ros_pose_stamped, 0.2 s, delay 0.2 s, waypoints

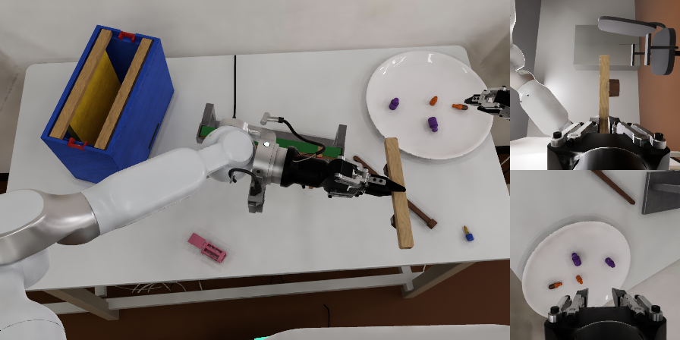R 636 -444 203, 51 29 -81, 20 88 44, 37. L 396 -213 339, -25 -97 0, -1 0 -100, 14. Camera 108 26 1081, 40 -1 -91, -2 -100 0
right_pose: {position: {x: 0.6360, y: -0.4443, z: 0.2026}, orientation: {x: 0.156, y: 0.939, z: 0.193, w: 0.239}}
right_gripper: {position: 0.0373}
left_pose: {position: {x: 0.3956, y: -0.2129, z: 0.3390}, orientation: {x: -0.085, y: -0.701, z: 0.702, w: 0.093}}
left_gripper: {position: 0.0139}

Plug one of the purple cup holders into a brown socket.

right_pose: {position: {x: 0.6576, y: -0.4371, z: 0.1490}, orientation: {x: 0.077, y: 0.962, z: 0.115, w: 0.233}}
left_pose: {position: {x: 0.3954, y: -0.2129, z: 0.3392}, orientation: {x: -0.085, y: -0.701, z: 0.702, w: 0.093}}
left_gripper: {position: 0.0000}
